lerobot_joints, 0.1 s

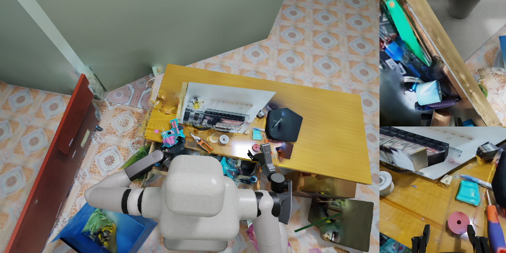R joints -51 14 31 -128 12 29 29, 299 -337 166, 76 14 -63, 21 -98 4, 62. L joints -7 53 51 -120 55 11 -76, 249 179 54, 12 -2 -99, -71 69 -10, 44. Camera -24 19 1289, 39 2 -92, 2 -100 -2
{"right_j1.pos": -50.6, "right_j2.pos": 14.4, "right_j3.pos": 30.5, "right_j4.pos": -128.5, "right_j5.pos": 11.7, "right_j6.pos": 29.0, "right_j7.pos": 28.6, "right_grip.pos": 88, "left_j1.pos": -6.8, "left_j2.pos": 52.6, "left_j3.pos": 50.6, "left_j4.pos": -119.8, "left_j5.pos": 54.9, "left_j6.pos": 10.9, "left_j7.pos": -75.9, "left_grip.pos": 62}

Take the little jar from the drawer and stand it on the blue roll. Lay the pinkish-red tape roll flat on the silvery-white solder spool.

{"right_j1.pos": -48.7, "right_j2.pos": 7.6, "right_j3.pos": 29.5, "right_j4.pos": -128.1, "right_j5.pos": 11.9, "right_j6.pos": 30.2, "right_j7.pos": 22.2, "right_grip.pos": 87, "left_j1.pos": -6.8, "left_j2.pos": 52.6, "left_j3.pos": 50.6, "left_j4.pos": -119.8, "left_j5.pos": 54.9, "left_j6.pos": 10.9, "left_j7.pos": -75.9, "left_grip.pos": 62}
